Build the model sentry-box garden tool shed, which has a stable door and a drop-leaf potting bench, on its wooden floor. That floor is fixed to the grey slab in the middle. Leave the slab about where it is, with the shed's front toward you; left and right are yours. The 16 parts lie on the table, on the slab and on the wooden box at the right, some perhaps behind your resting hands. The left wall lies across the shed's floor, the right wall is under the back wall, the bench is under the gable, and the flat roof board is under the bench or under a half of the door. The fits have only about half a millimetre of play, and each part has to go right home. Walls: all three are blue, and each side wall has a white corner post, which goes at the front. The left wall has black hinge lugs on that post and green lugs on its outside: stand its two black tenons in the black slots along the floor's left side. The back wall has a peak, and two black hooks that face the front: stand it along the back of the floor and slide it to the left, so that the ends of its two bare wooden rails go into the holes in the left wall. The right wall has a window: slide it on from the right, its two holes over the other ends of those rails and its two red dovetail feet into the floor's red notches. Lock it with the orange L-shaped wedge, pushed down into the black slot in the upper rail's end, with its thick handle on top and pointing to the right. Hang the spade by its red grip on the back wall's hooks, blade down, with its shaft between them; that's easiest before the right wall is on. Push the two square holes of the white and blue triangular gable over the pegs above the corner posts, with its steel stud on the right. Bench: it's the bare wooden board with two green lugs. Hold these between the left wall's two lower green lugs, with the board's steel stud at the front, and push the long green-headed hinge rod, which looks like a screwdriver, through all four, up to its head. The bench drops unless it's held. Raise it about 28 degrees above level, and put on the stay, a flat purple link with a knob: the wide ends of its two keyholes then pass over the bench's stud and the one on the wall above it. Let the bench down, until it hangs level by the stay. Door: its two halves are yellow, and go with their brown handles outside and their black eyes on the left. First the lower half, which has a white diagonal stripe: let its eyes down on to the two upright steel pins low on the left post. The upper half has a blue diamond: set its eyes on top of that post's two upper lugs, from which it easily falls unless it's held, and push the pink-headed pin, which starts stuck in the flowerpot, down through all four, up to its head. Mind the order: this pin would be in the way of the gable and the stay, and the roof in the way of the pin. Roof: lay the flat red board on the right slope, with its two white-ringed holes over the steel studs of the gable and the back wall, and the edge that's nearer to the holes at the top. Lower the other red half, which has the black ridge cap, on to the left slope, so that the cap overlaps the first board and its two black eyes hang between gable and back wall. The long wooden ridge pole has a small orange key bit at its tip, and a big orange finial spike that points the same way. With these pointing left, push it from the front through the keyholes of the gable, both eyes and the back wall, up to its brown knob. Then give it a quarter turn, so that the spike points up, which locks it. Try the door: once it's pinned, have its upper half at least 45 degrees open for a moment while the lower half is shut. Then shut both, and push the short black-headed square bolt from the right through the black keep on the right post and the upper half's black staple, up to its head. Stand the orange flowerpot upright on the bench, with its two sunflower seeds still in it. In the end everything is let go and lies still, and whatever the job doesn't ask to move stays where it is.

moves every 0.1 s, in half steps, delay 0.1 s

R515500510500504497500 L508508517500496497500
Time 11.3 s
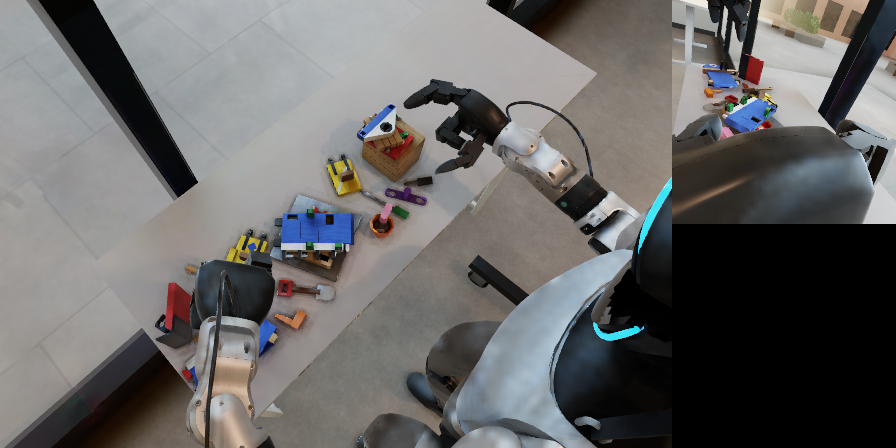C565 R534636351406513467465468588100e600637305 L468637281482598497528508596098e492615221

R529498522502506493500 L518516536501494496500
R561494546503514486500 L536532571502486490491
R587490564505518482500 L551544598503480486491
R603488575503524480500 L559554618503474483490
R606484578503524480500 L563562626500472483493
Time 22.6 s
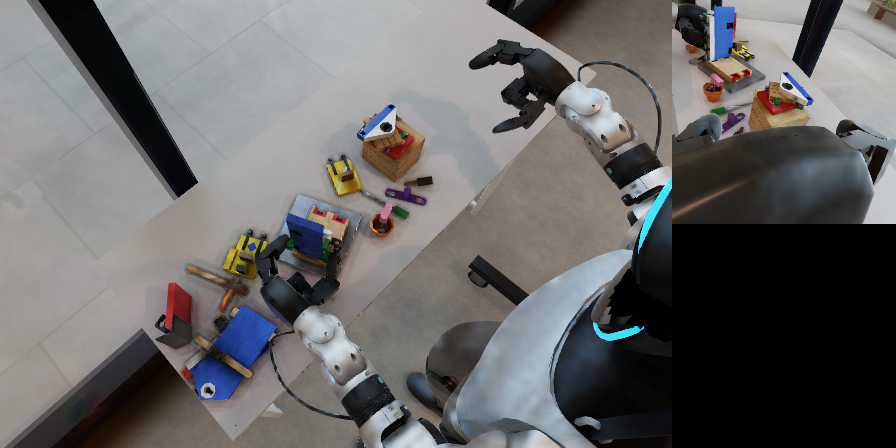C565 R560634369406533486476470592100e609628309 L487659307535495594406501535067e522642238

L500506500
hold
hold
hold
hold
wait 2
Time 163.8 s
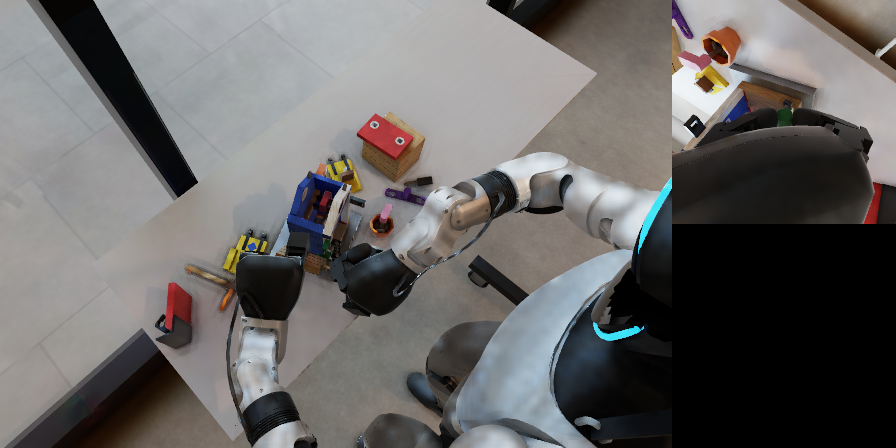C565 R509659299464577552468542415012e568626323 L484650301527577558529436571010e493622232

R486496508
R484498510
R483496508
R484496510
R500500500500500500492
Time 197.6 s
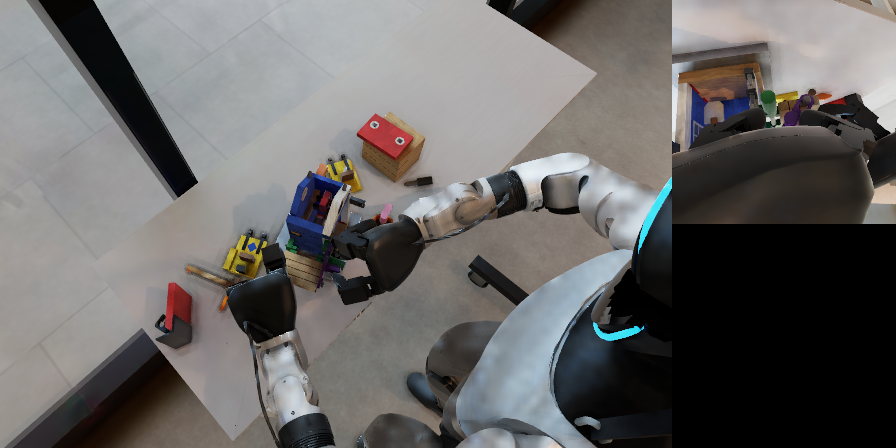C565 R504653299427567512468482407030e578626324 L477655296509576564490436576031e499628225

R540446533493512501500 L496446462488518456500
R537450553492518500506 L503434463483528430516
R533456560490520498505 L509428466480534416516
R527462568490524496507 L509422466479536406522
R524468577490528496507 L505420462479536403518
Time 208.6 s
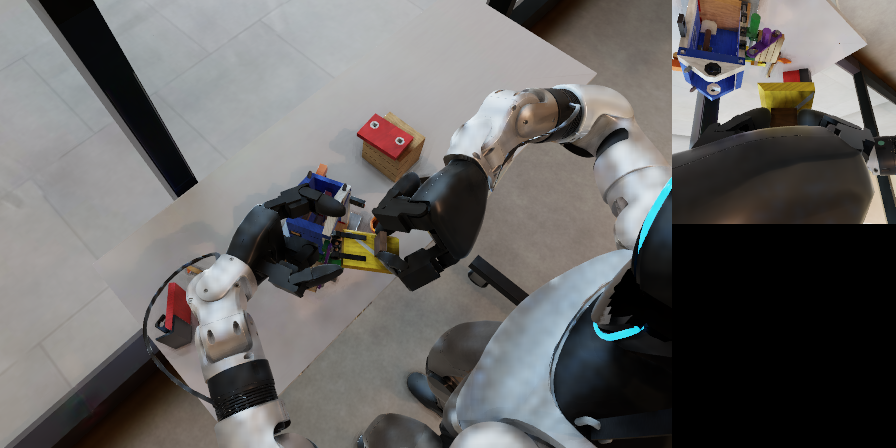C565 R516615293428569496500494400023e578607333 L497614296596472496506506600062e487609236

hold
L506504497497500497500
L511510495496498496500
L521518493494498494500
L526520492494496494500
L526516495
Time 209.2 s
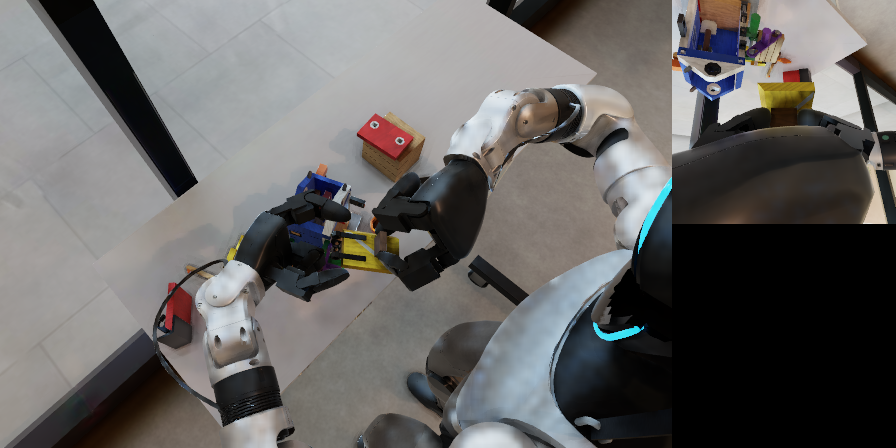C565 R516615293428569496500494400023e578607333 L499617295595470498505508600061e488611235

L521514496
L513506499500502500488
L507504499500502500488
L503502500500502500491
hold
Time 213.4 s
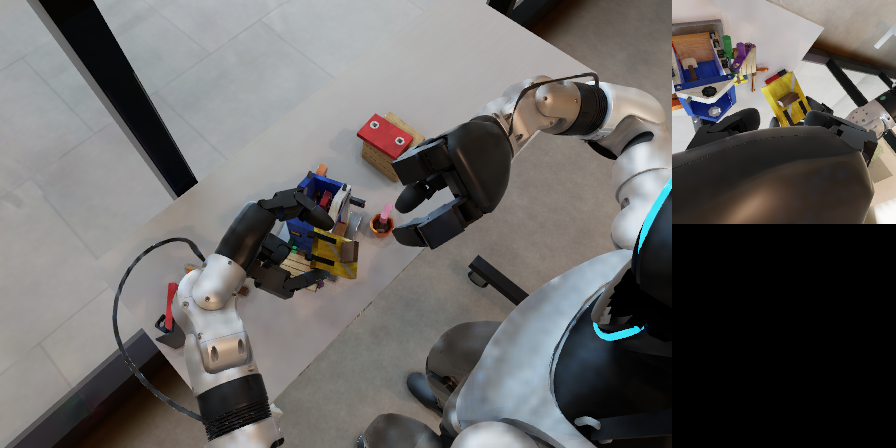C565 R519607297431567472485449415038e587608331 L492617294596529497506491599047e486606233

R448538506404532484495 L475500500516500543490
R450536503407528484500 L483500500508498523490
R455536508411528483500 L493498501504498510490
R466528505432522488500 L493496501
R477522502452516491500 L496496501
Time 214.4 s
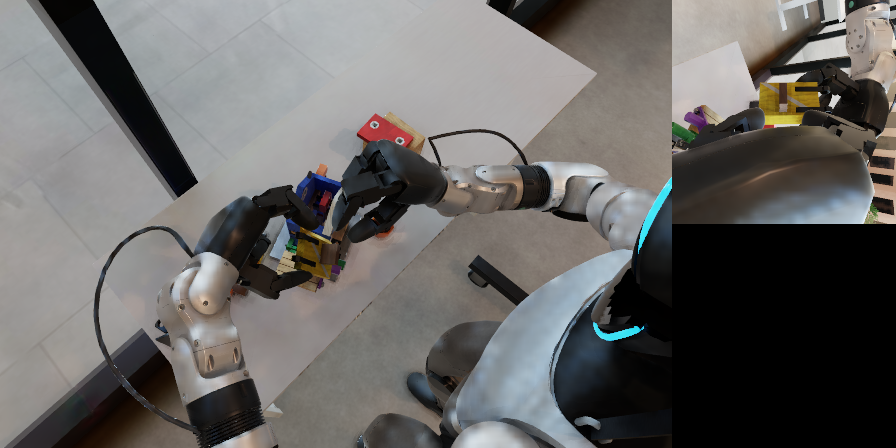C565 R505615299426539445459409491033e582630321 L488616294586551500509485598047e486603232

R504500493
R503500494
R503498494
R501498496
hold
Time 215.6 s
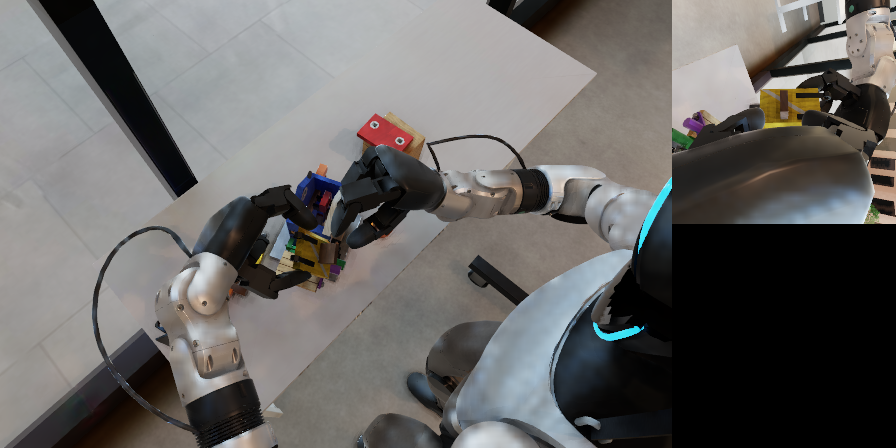C565 R504616297426539445458409491033e581630320 L488616294586551500509485598047e486603232

R476514481506504500500
R479514490504504499500
R487508496504504499480
R492504500504502501480
R496500501504502501486
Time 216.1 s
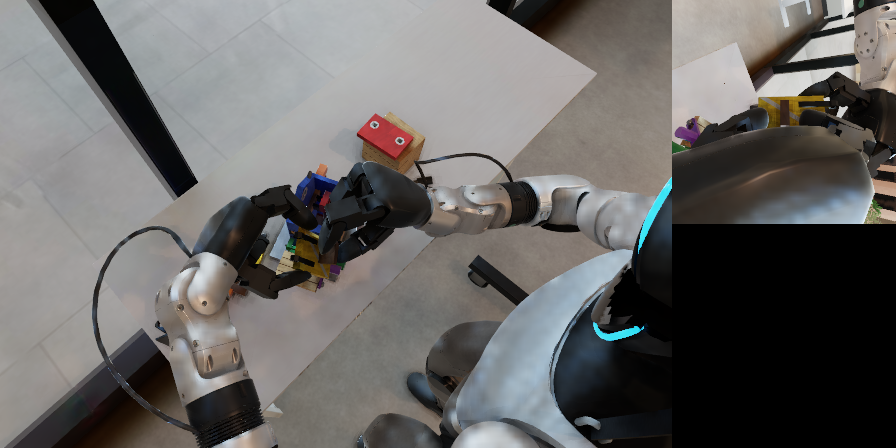C565 R500618294426541447457410491023e578633318 L488616294586551500509485598047e486603232

R497498500503500503494
hold
hold
hold
hold
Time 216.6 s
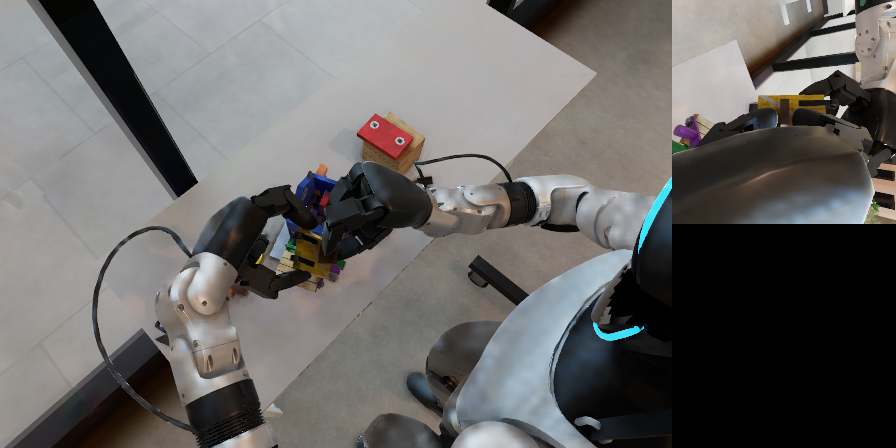C565 R500618294425541448458410490013e577632318 L488616294586551500509485598047e486603232

R500500500500500500489
R500500500500500500489
hold
hold
hold
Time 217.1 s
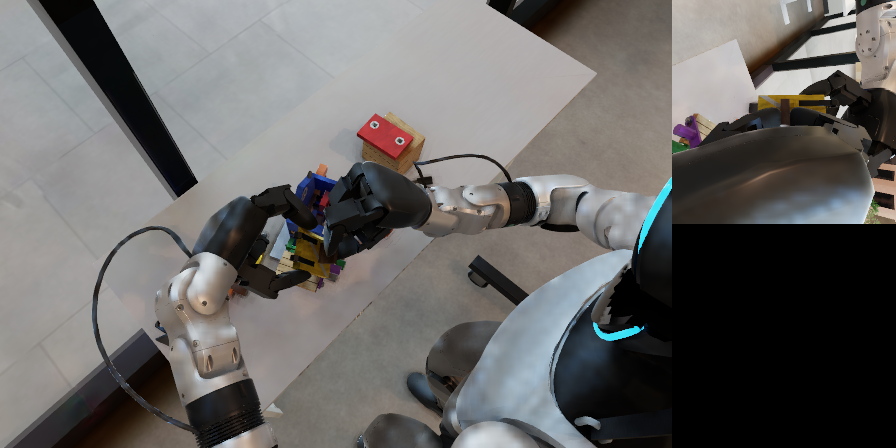C565 R500619294425541448458410490007e577632318 L488616294586551501509484598047e486603232

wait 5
L500500500500502500528
L500500500500500500528
L500500500500500500520
L501500499500500500514
L500500500500500500510
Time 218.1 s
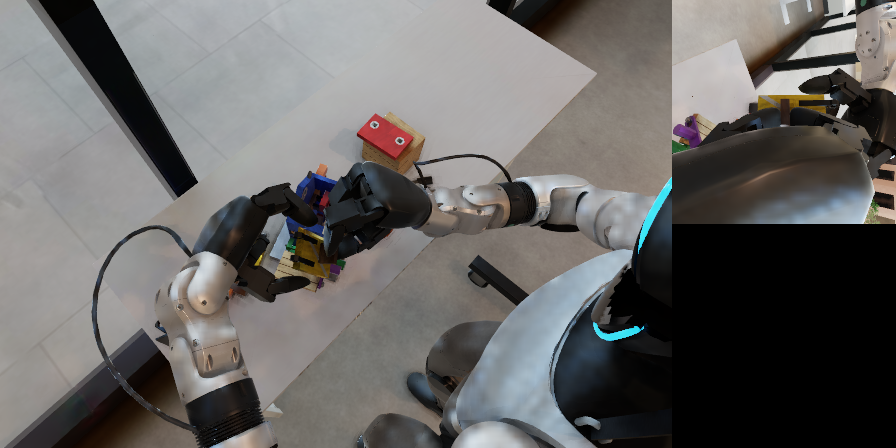C565 R500619294425541448458410490006e577632318 L488616294586551500509484598060e486603232

L500500500500500500507
L499502499500500500506
L500502500500500500505
L500500500500500500505
L494496500
L489492500
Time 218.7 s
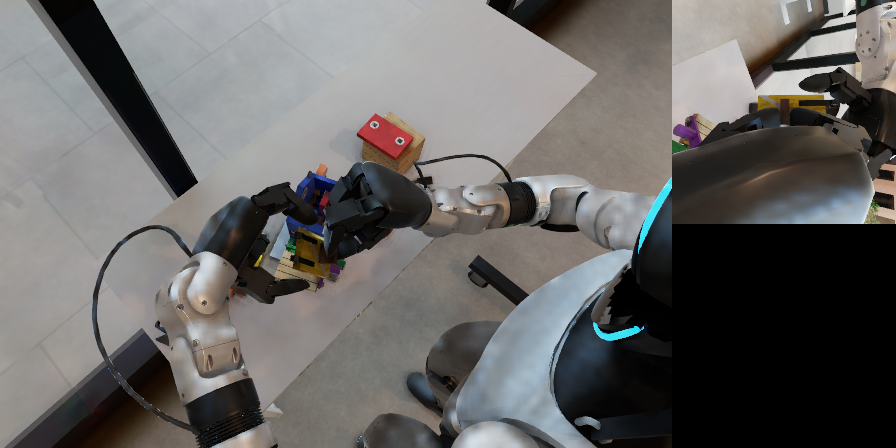C565 R500619294425541448458410490006e577632318 L488616294586551500509484598064e486603232

L473482498
L463472497501498499500
R510508502510500499498 L442470481501482496500
R520516500523498498498 L430472465502466493500
R538536505545498495498 L418484438503446494500
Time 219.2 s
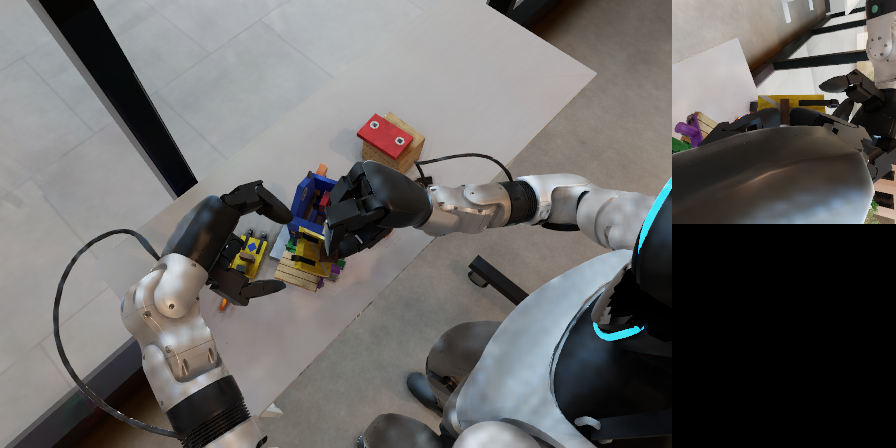C565 R501619294425543449458410487006e578632319 L480612292586552506502485599065e486601232

R549554505561496494498 L412498421500434494500
R553568515572496491498 L412514407497430500500
R551570518577494493498 L420522405497432506500
R542572526575496494498 L429536407494438511500
R535574530572496494498 L436540411493444515500
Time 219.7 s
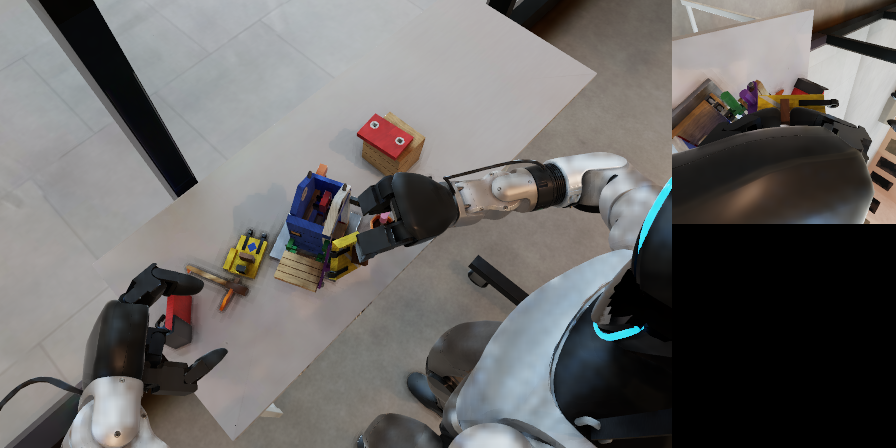C565 R511632297429566475455430445006e588626323 L460616270572553544453490588065e490597216

R525572534564496494498 L454532436496460513500
R521570536560498493498 L470526454497472508500
R516564537552498494498 L483512477500486506500
R514558537550500494498 L490504487499492501500
R509550536540500495498 L496500493
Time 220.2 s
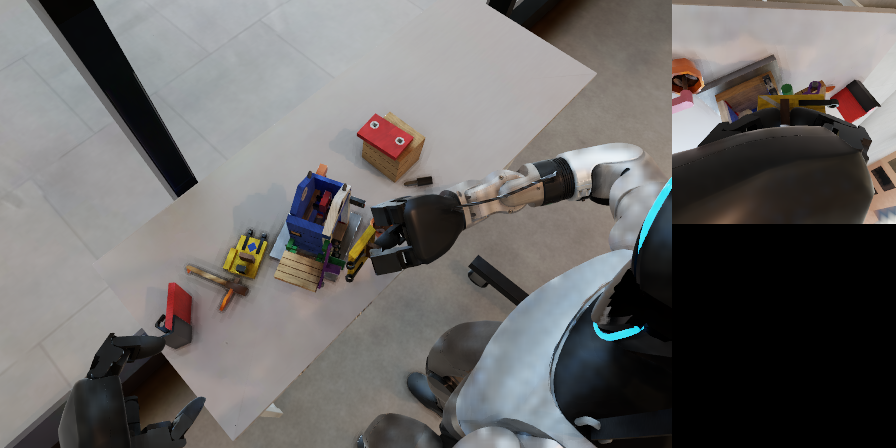C565 R516646303431573504456463418006e591623324 L454623259556560557435489575065e494595209

R507542533533502496498 L496500493
R505536528528502498498 L496500493
R504532527527502496498 L496502493
R501530524523500498498 L497502494
R500528523520500498498 L499502496
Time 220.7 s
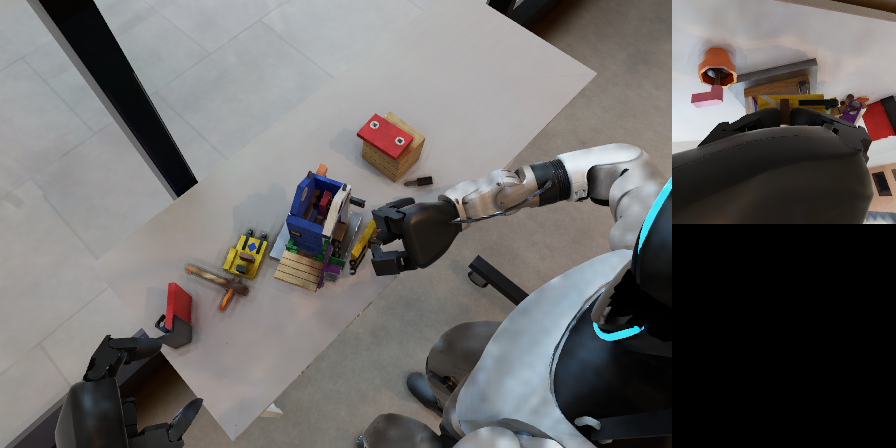C565 R517655309433571521456485412006e591623324 L453623258555560558434489574065e494594209

R500524523517502497498
R498520521516502499498
R497518520513502499498
R495516518511502500498
R495512515510502499498
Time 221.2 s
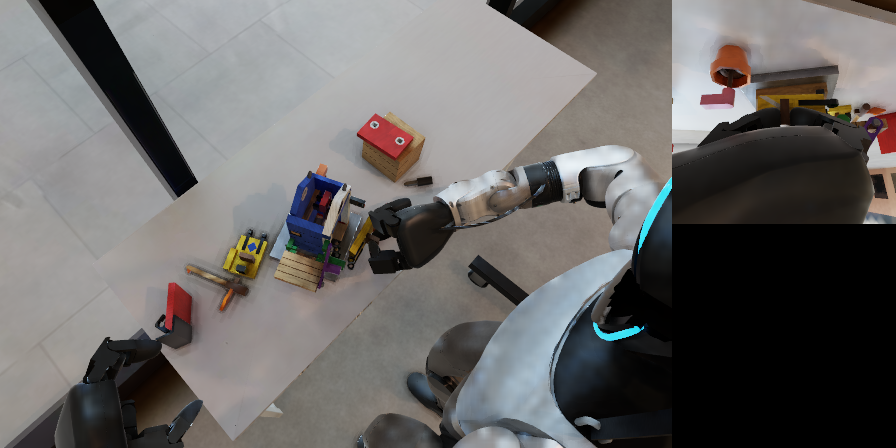C565 R516659312434569529457495410006e589624324 L453623258555560558434490574065e494594209

R496508513507502499498e489492508
R496506510e490490510
R498506510
R501508507
R501504507
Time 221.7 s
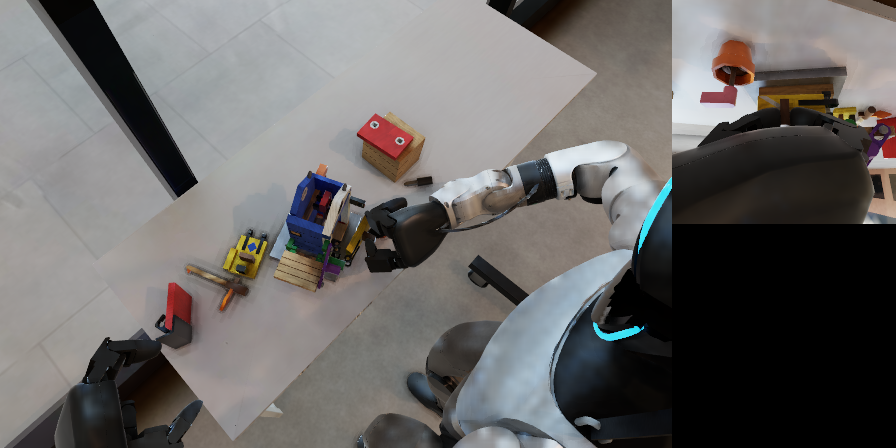C565 R515660313433568531457500410006e588623325 L453623258555560558434490574065e494594209

R500502506
R500502506
R500502506
R500500506
hold
hold
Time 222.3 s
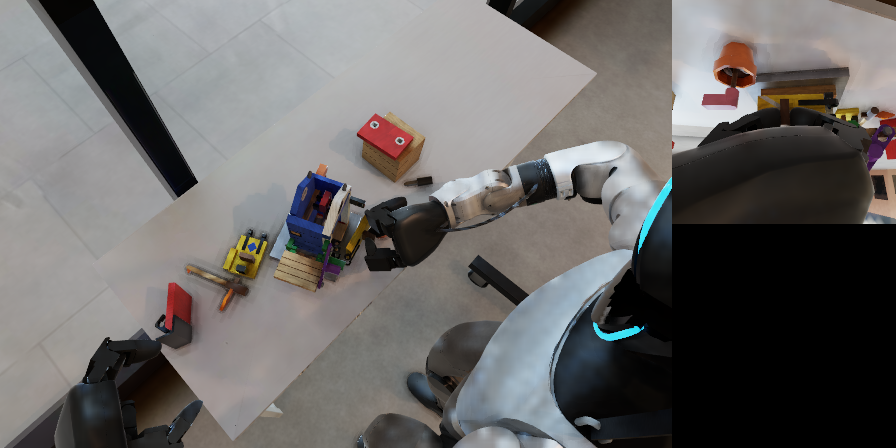C565 R515661314434568531456499410006e587623325 L453623258555560558434490574065e494594209

hold
R499500501500500503498
R496500501497502506498
R490500504
R487500504
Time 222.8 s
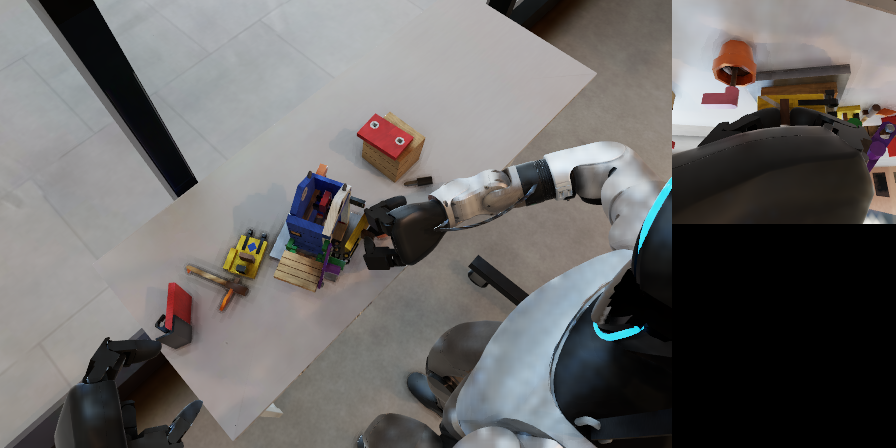C565 R514661314433567532456498410006e587624325 L453623258555560558434490574065e494594209

R491500506
R494496503
R496494501
R493494501e489490508
R490498501e486490508
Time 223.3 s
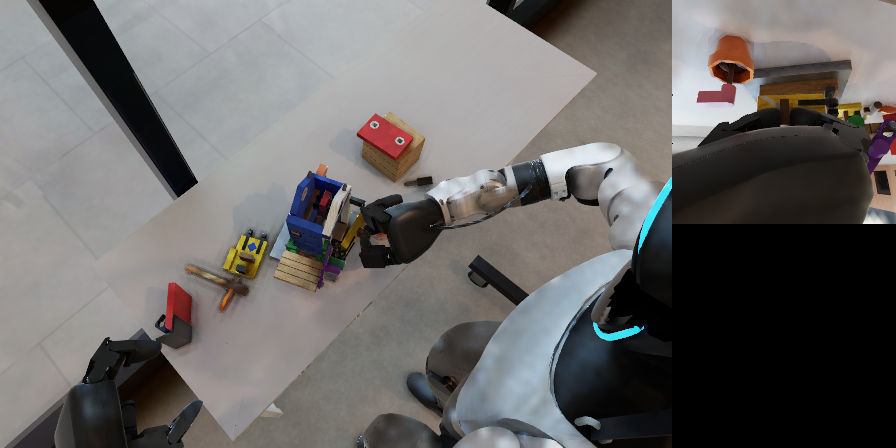C565 R513660315433567532455497411006e586624325 L453623258555560558434490574065e494594209

R490502504
R490504504
R493506501
R497508500
R500510500
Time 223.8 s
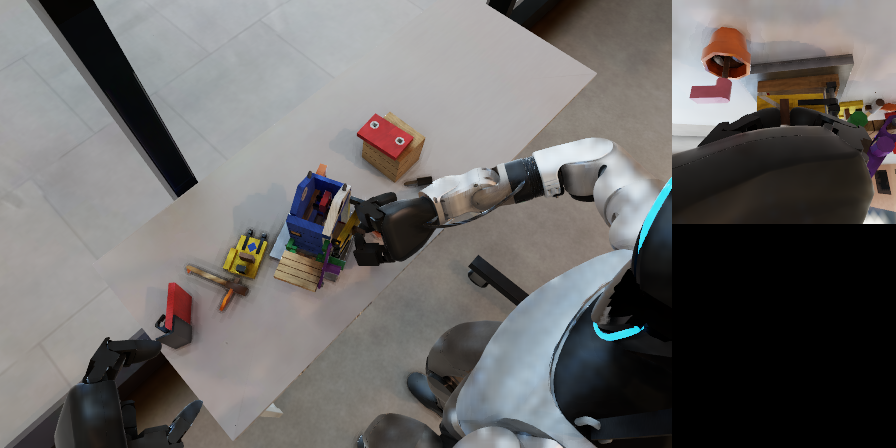C565 R511661316433567532455497411006e583623326 L453623258555560558434490574065e494594209

R500508497
R501512499
R501518501
R501520501
R500500500500500500498
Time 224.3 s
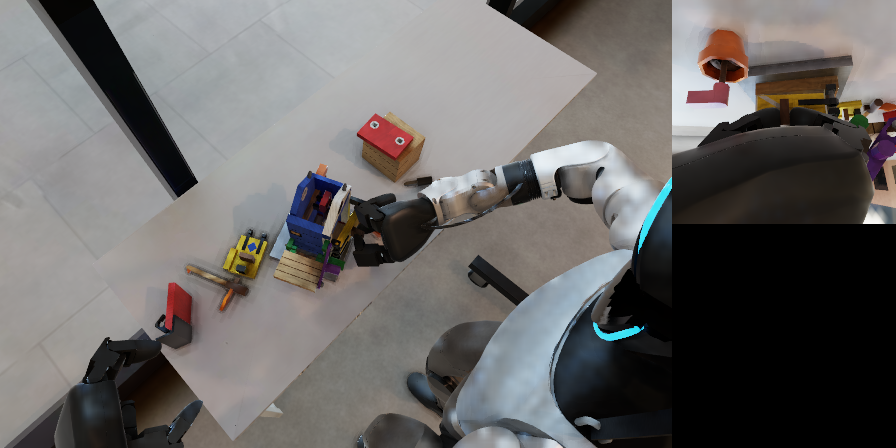C565 R510662316431566531456495410006e583624326 L453623258555560558434490574065e494594209

R500500500
hold
hold
hold
R499498499
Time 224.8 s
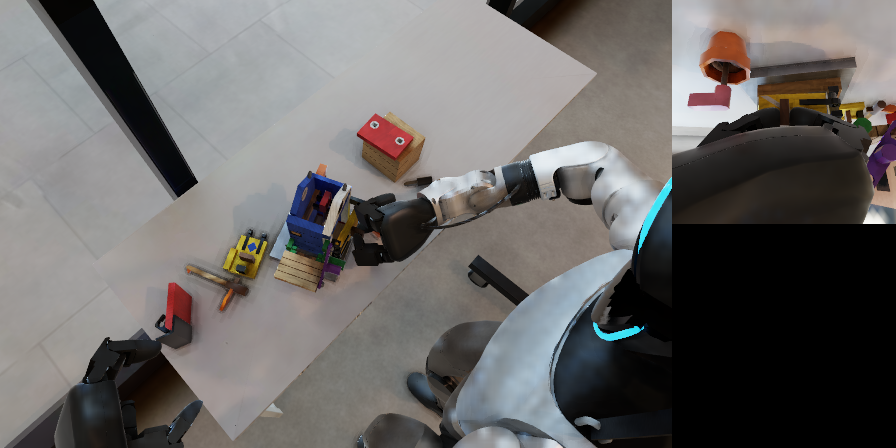C565 R511662316432566531455496411007e583624325 L453623258555560558434490574065e494594209

hold
hold
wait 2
R500504497504506501498
R501510496507510502498
R504510496507510502498
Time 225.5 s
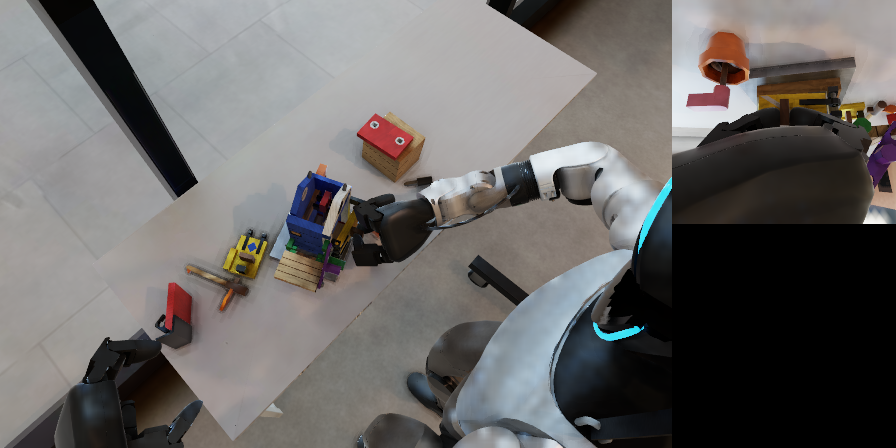C565 R510663316432566532454496411007e583624325 L453623258555560558434490574065e494594209

R501508496506506500498
R501502499
hold
Re496494504
Re496494504
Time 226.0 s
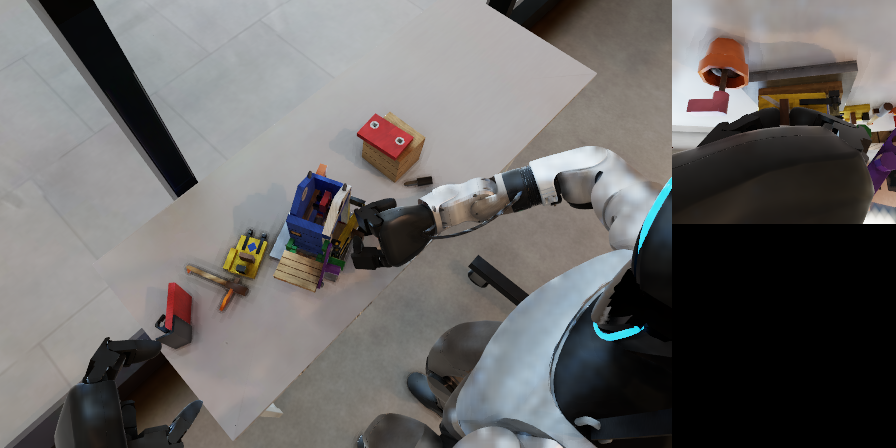C565 R511663316434565536451499413007e583625324 L453623258555560558434490574065e494594209

hold
hold
hold
R500500500499500499530
R500500500500500500530
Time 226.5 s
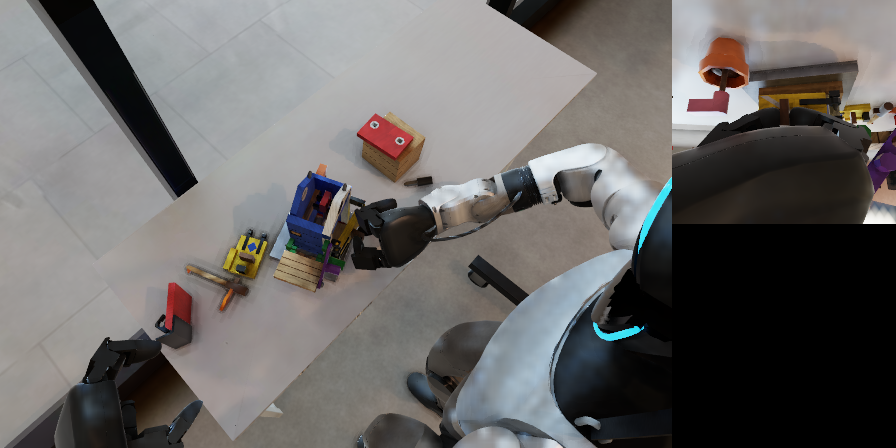C565 R511664316433565537451499413007e583625325 L453623258555560558434490574065e494594209

R500502500500498500520
R500502500500498500514
R500502500500500500510
R500500500500500500507
R500500500500500500506
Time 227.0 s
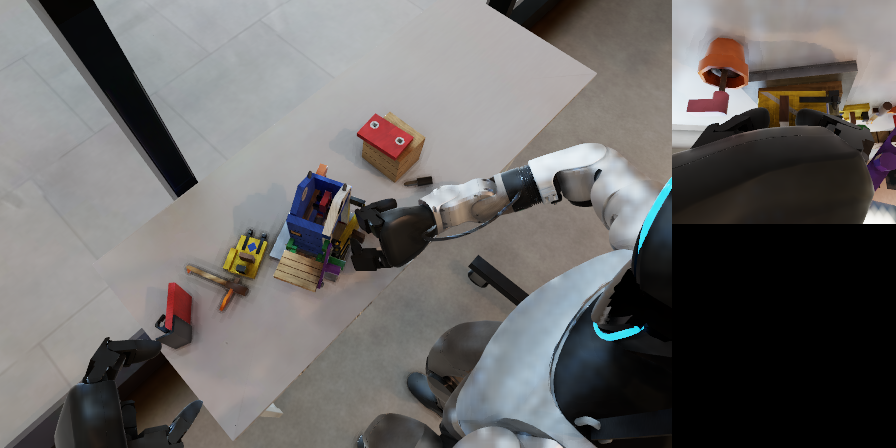C565 R511663316433565537451499413024e583625325 L453623258555560558434490574065e494594209

R500500500500500500505
R500500500500500500505
R504494499
R507488496
R514470492
R519458488497498497500
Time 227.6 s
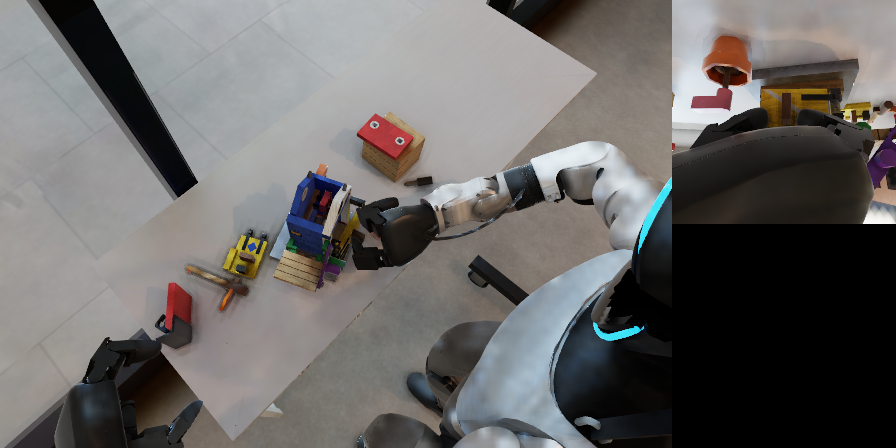C565 R511662316433565537451499413026e584623326 L453623258555560558434490574065e494594209

R533446499489494486511
R541438511479488476511
R556466535470486463522
R559494538461480454520
R549522536467486460516
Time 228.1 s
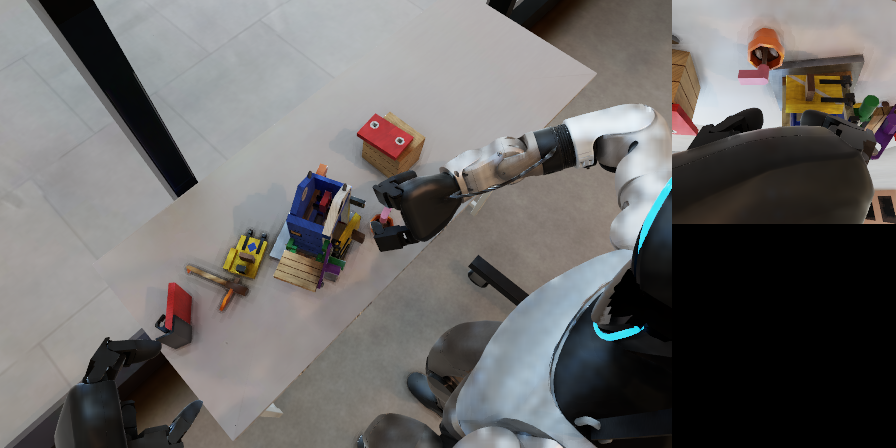C565 R520652320443578526457498410036e589611330 L453623258555560558434490574065e494594209

R542536532475492468511
R524528516486496483508
R510512510493500493506
R503502506499502499505
R501500504500502500505
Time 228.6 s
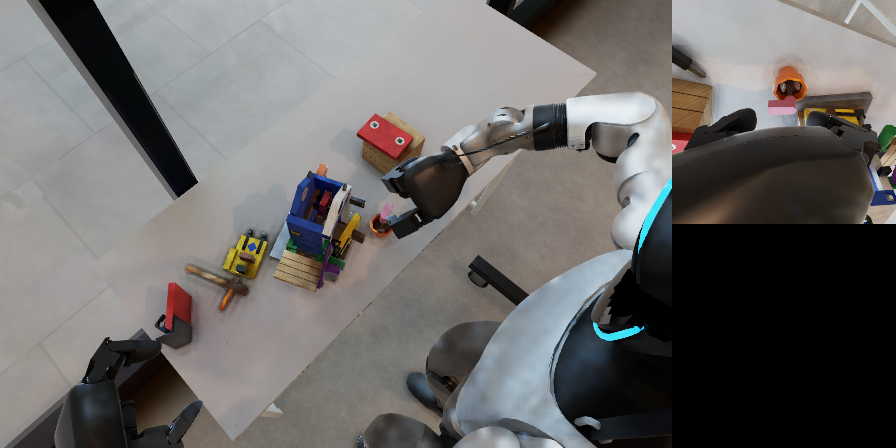C565 R526656325456589512461493408045e587608332 L453623258555560558434490574065e494594209

R501500504500502500505
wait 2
R497510506
R493518507499502499500
R486532508
R486544511
R489536508
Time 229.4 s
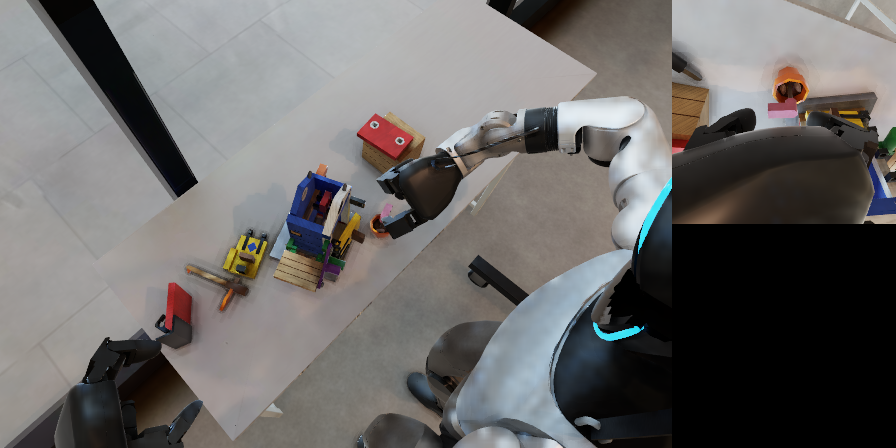C565 R524659325456589511461492409046e585610331 L453623258555560558434490574065e494594209

R497528511
R500514506501500499483
R500508503501498499483
R501504501501498499488
R501502499501498499495
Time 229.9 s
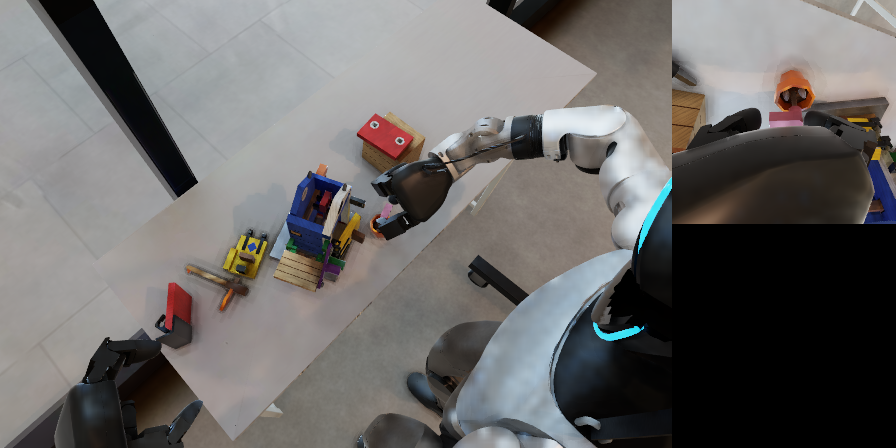C565 R523663327457589511460492409036e582613331 L453623258555560558434490574065e494594209

hold
hold
hold
hold
R499500499500500500477
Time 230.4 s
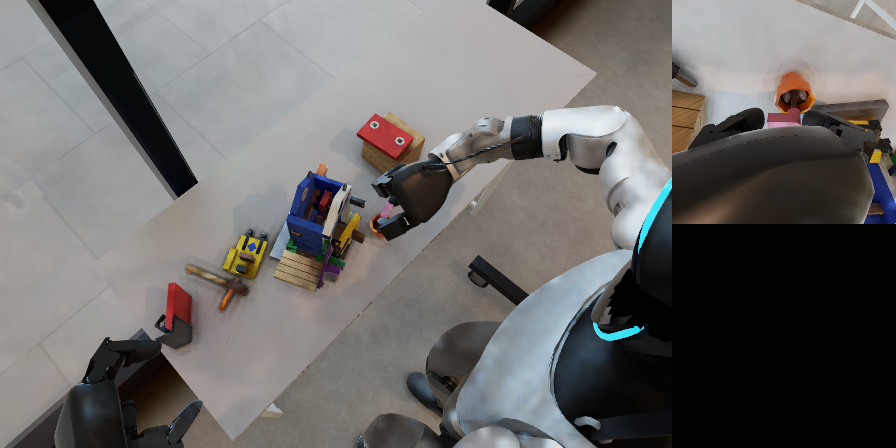C565 R523664327457590511460492409034e582613331 L453623258555560558434490574065e494594209

R497500500500500500477
R499500501500500500485
R499500501500500500485
R501500501500500500485
R500490500
R500482500
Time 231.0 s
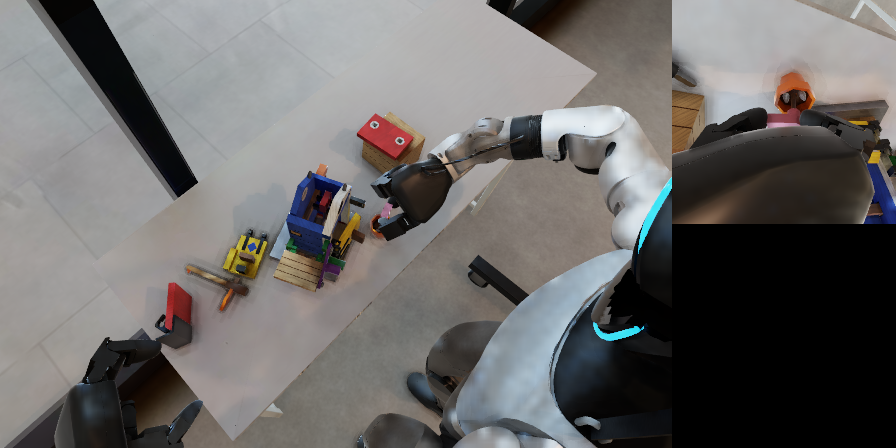C565 R523664326457590511461493408028e582613331 L453623258555560558434490574065e494594209

R500466500
R497454500
R496440499
R497434497
R499454499
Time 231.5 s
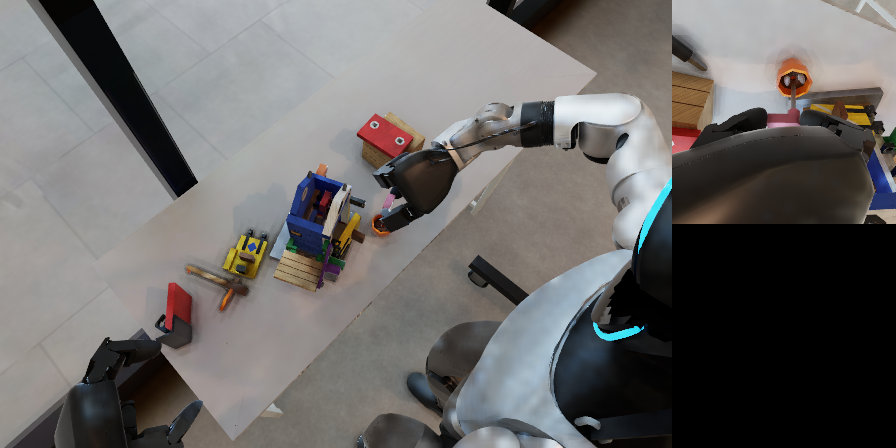C565 R524655327458590512461494408028e584609332 L453623258555560558434490574065e494594209

R497478494
R496492496
R496494499
R497494500
R497496500
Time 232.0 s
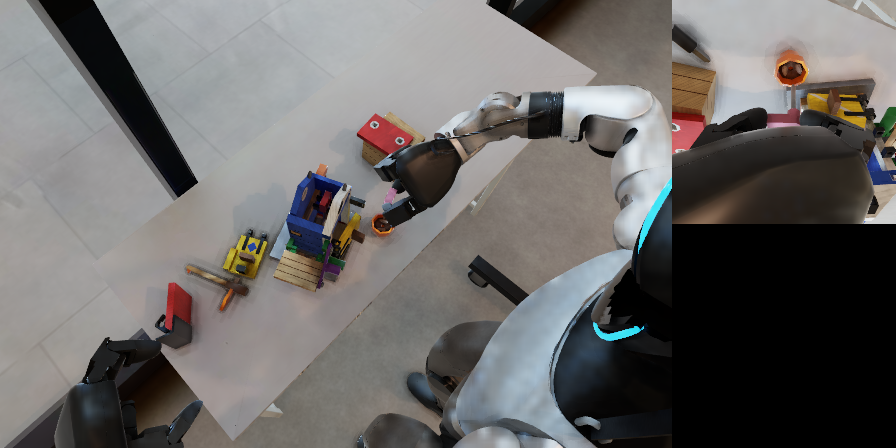C565 R524652327458590511461493408028e585606333 L453623258555560558434490574065e494594209

hold
hold
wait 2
R500486500 L508512509499494501496
R499474499 L515524519497488503500
R497432491500502500490 L529552542494478503488
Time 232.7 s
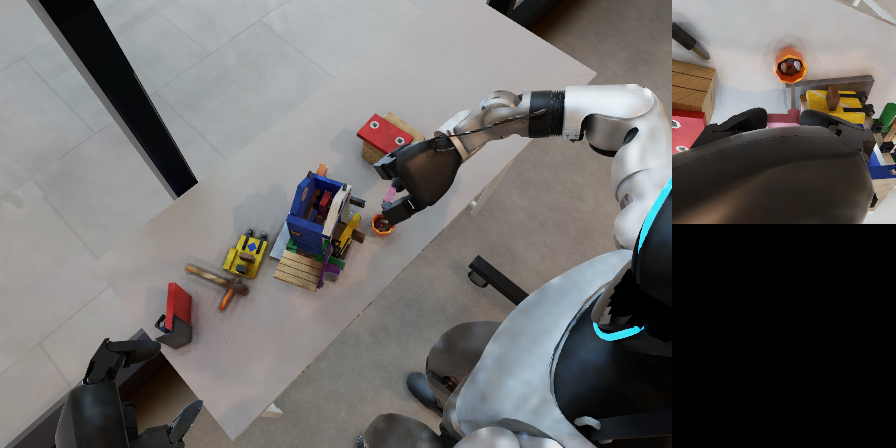C565 R523650327457590512461493408028e586605333 L453624258553561559432490573065e494595209

R493400484501504499490 L534572561491470503489
R493370479501506499490 L533588574490464504486
R489362469500506497490 L527592577489464505490
R493388476499506496490 L516592577486464505489
R496422479496504496490 L504584574486466508493
